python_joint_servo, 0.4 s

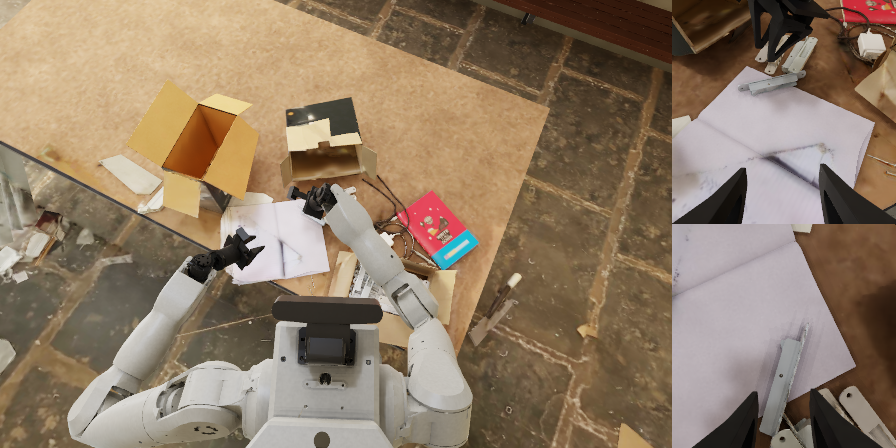R joints -32 -9 43 79 34 -48 67, 617 101 119, 18 39 -91, 97 -23 9, 31. L joints -24 54 0 -121 35 26 26, 445 251 206, 56 -63 -53, -74 -67 2, 45. Camera 50 -6 1447, 36 0 -93, 5 -100 1
right.servo_j([-0.551, -0.162, 0.746, 1.379, 0.599, -0.846, 1.164])
right.gripper.move(0.031)
left.servo_j([-0.426, 0.946, 0.005, -2.117, 0.606, 0.447, 0.454])
left.gripper.move(0.045)

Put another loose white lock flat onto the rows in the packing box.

right.servo_j([-0.418, -0.048, 0.618, 1.296, 0.683, -0.876, 0.982])
right.gripper.move(0.046)
